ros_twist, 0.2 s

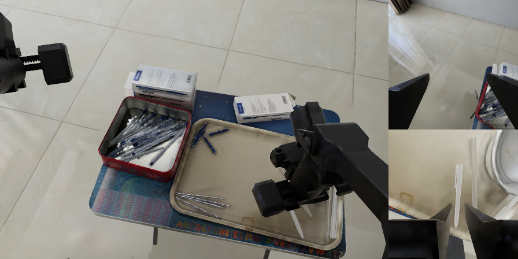R 259 -168 45, 0 0 -100, 44 -90 0, 18. L 329 363 273, 69 30 -66, 38 -92 -2, 86. Camera -31 -9 719, 54 9 -84, 17 -98 0

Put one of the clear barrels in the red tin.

right_twist: {linear: {x: -0.005, y: 0.006, z: -0.004}, angular: {x: 0.00, y: 0.00, z: 0.00}}
right_gripper: {position: 0.017}
left_twist: {linear: {x: -0.001, y: 0.003, z: 0.000}, angular: {x: 0.00, y: 0.00, z: 0.01}}
left_gripper: {position: 0.086}
